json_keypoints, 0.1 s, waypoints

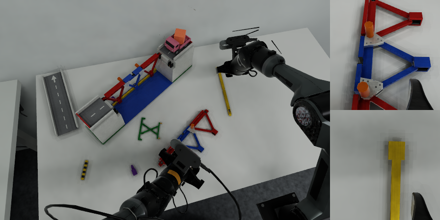R 502 -311 54, 37 -11 -92, -12 -99 7, 29. L 233 -66 65, 43 -64 -63, -83 -56 1, 37. Camera 98 54 740, 41 -11 -90, -26 -97 0
{"right": {"points": [456.8, -297.3, 164.7, 504.7, -286.3, 52.4, 498.8, -335.3, 56.0]}, "left": {"points": [180.7, 11.3, 140.1, 209.5, -82.0, 64.8, 256.3, -50.1, 64.3]}}

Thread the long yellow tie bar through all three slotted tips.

{"right": {"points": [462.4, -301.9, 170.6, 505.9, -283.4, 57.5, 498.7, -333.4, 57.8]}, "left": {"points": [179.4, 11.4, 139.6, 209.4, -82.4, 65.2, 256.0, -49.7, 64.6]}}
